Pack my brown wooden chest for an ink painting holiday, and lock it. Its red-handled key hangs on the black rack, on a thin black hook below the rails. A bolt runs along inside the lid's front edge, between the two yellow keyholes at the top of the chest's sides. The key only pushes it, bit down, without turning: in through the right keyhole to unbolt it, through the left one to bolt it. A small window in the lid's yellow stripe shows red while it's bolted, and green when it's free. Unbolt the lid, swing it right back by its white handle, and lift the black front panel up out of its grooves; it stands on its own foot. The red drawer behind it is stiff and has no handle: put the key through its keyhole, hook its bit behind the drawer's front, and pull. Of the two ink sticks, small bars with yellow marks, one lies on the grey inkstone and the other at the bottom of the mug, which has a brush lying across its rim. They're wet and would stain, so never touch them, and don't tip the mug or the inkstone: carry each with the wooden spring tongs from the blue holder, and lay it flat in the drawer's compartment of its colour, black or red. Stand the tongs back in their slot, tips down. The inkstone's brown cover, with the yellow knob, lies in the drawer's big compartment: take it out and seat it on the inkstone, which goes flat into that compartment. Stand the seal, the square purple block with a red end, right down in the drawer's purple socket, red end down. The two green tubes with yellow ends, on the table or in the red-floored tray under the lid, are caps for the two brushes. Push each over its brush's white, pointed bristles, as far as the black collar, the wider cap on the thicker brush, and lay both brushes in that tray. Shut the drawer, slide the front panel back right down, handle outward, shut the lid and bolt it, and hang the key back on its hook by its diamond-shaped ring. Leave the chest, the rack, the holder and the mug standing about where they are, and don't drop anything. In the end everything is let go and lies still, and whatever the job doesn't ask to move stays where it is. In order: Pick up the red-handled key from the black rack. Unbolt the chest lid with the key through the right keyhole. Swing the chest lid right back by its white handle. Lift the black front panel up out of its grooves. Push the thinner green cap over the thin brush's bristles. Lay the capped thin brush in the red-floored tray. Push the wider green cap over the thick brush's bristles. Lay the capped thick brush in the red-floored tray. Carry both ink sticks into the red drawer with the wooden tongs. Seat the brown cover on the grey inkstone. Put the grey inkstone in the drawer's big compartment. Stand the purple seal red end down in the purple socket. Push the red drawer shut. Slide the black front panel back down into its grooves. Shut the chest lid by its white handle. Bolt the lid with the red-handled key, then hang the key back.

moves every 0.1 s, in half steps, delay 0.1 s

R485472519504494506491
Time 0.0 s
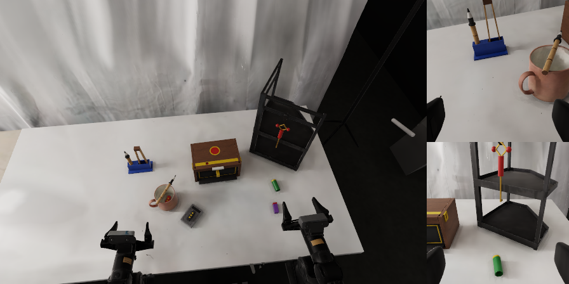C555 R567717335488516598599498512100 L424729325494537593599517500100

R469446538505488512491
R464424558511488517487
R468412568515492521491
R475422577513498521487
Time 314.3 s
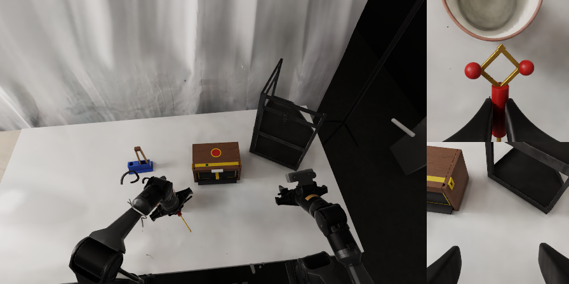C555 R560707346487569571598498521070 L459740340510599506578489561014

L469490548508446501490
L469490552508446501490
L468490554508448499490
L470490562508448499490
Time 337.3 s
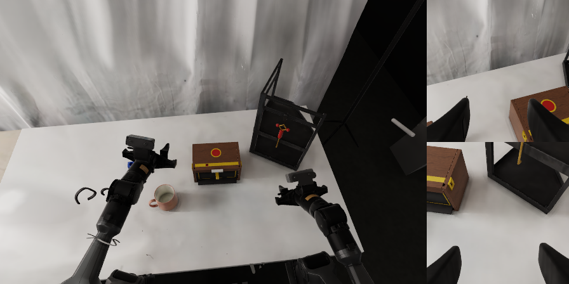C555 R560707346487569571598498521071 L452677371522540589597502475054

L440530434486486505500
L457524447488490503500
L459528445488490503500
L454534439486488503500
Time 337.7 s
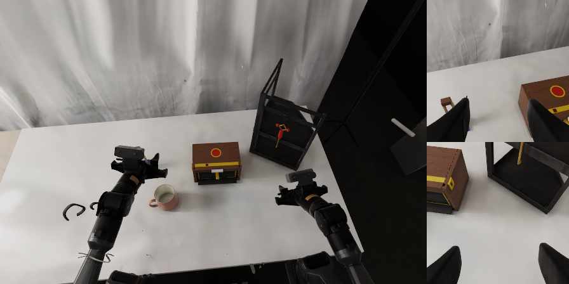C555 R560707346487569571598498521071 L444679362515544588598502482054

L450538433486486503500
L461532445488490503500
L469530452488490503505
L475530456490492503505
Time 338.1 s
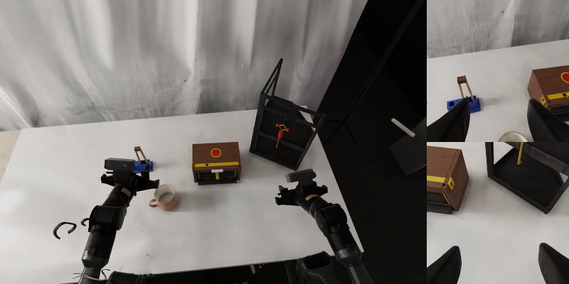C555 R560707346487569571598498521071 L437682354509548587599503488057

L477530456490492501500
L478528463490494501500
L482526469490494501500
L486524473492496501500
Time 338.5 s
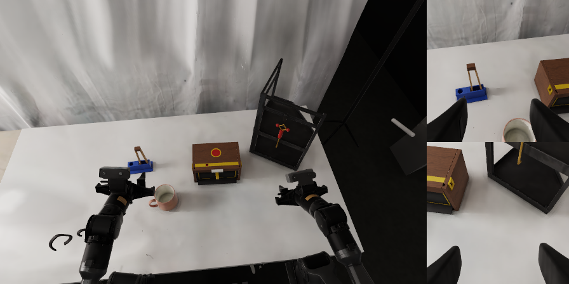C555 R560707346487569571598498521071 L433685349504551586600503493059

L490522475492498501500
L489522477494498502500
L493520478494498502500
L493520478492498499500
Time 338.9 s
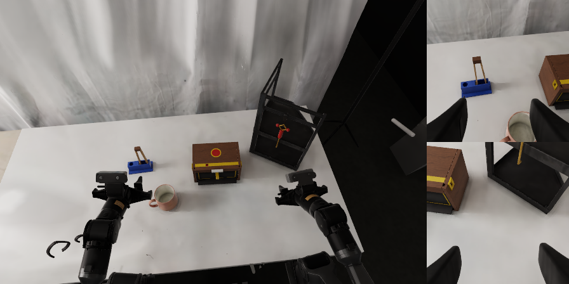C555 R560707346487569571598498521071 L431686346502552586600504495059

L495518482492498499500
L497516486494500502500
L501516490
L503514492
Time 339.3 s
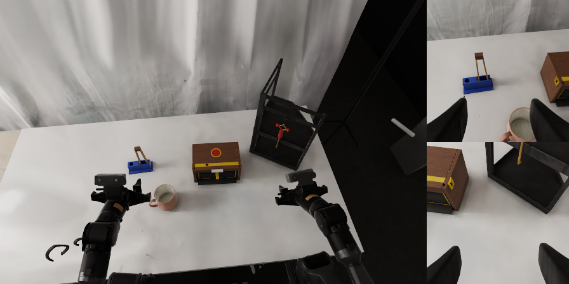C555 R560707346487569571598498521071 L430687345501553585600503496059

L501514492
L503512492
L500512494
L502508496
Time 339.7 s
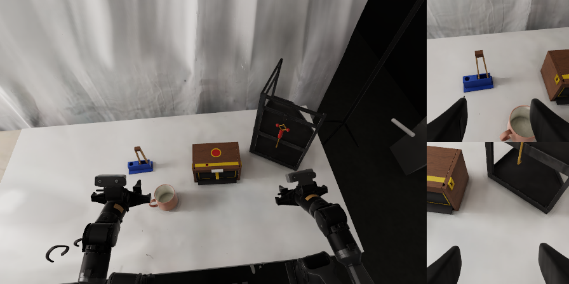C555 R560707346487569571598498521071 L430688344501554584600504496059

L502504498
hold
hold
hold
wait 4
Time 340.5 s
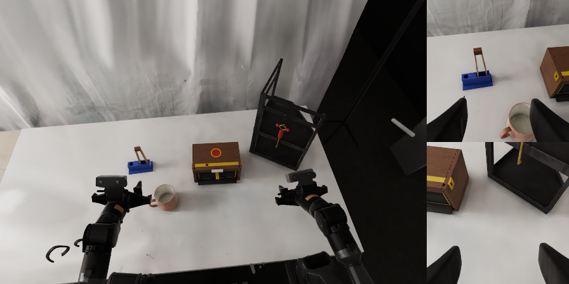C555 R560707346487569571598498521071 L431688344502554584600504495059

hold
hold
hold
hold
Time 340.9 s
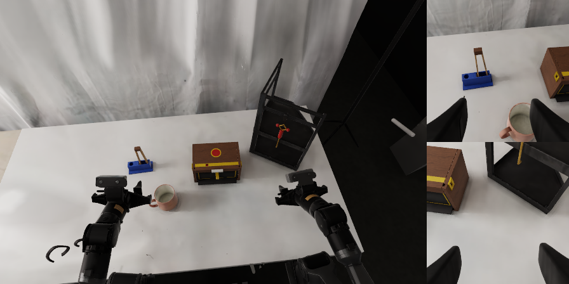C555 R560707346487569571598498521071 L430688344502554584600504496059

hold
hold
hold
hold
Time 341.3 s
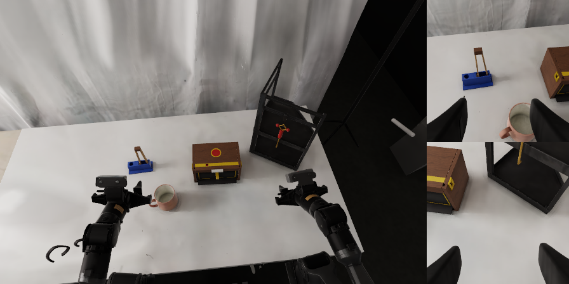C555 R560707346487569571598498521071 L430688344502554584600504496059

done
